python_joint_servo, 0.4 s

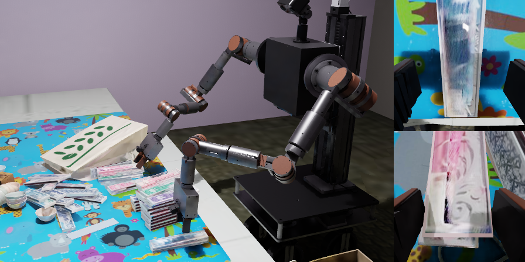R joints -64 69 63 -87 6 70 41, 616 -278 62, 64 -3 -77, -4 -100 1, 50. L joints -128 -73 131 -74 -33 90 -42, 598 336 84, 9 0 -100, -2 -100 0, 61. Camera 1034 1674 946, -32 -88 -34, -94 34 0
right.servo_j([-1.113, 1.197, 1.092, -1.525, 0.107, 1.224, 0.722])
right.gripper.move(0.050)
left.servo_j([-2.235, -1.272, 2.283, -1.285, -0.579, 1.573, -0.735])
left.gripper.move(0.061)

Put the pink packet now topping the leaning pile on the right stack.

right.servo_j([-1.070, 1.196, 1.095, -1.593, 0.126, 1.333, 0.714])
right.gripper.move(0.040)
left.servo_j([-2.261, -1.202, 2.187, -1.445, -0.626, 1.757, -0.719])
left.gripper.move(0.072)
